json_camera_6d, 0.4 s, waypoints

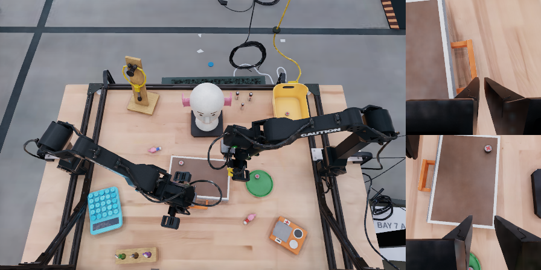R 83 82 934, -45 36 82, 1 -91 41, 26. L -53 239 939, 42 48 77, -22 88 -43, 6. Camera 1031, -1 -40 -91
{"right": {"position": [0.083, 0.082, 0.934], "rotation": [-0.893, -0.193, -0.407, 0.011, -0.913, 0.408], "gripper": 0.026}, "left": {"position": [-0.053, 0.239, 0.939], "rotation": [0.882, -0.011, -0.472, -0.219, 0.876, -0.430], "gripper": 0.006}}

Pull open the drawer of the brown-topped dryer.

{"right": {"position": [0.083, 0.082, 0.934], "rotation": [-0.892, -0.192, -0.410, 0.010, -0.913, 0.407], "gripper": 0.027}, "left": {"position": [-0.036, 0.232, 0.948], "rotation": [0.906, -0.055, -0.420, -0.139, 0.898, -0.417], "gripper": 0.000}}
